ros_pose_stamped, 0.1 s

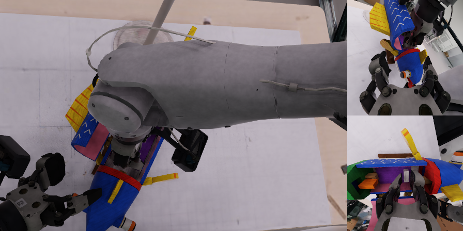R 279 61 114, -18 -20 -96, -88 46 7, 22. L 236 158 151, 51 -84 -20, -59 -51 63, 89. Camera 147 199 852, 26 -28 -92, -8 -96 27
right_pose: {position: {x: 0.2791, y: 0.0613, z: 0.1140}, orientation: {x: 0.518, y: -0.845, z: 0.036, w: 0.130}}
right_gripper: {position: 0.0216}
left_pose: {position: {x: 0.2359, y: 0.1576, z: 0.1506}, orientation: {x: 0.766, y: -0.127, z: 0.412, w: 0.477}}
left_gripper: {position: 0.0893}

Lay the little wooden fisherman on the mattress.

right_pose: {position: {x: 0.2791, y: 0.0613, z: 0.1140}, orientation: {x: 0.518, y: -0.845, z: 0.037, w: 0.130}}
right_gripper: {position: 0.0288}
left_pose: {position: {x: 0.2360, y: 0.1576, z: 0.1506}, orientation: {x: 0.766, y: -0.127, z: 0.412, w: 0.477}}
left_gripper: {position: 0.0898}
